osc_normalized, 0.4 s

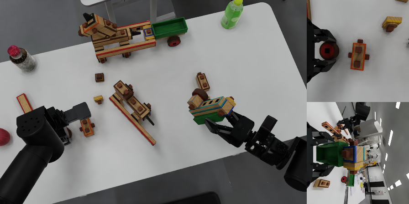R 398 -185 169, 76 64 -12, 62 -77 -18, 52. L 490 313 13, 0 0 -100, -98 -20 0, 51. Camera 239 46 1045, 27 -7 -96, -25 -97 0

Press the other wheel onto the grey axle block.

[0.000, 0.000, 0.000, 0.000, 0.000, 0.000, 0.80, -0.044, -0.043, 0.239, -0.037, -0.028, -0.007, 0.81]
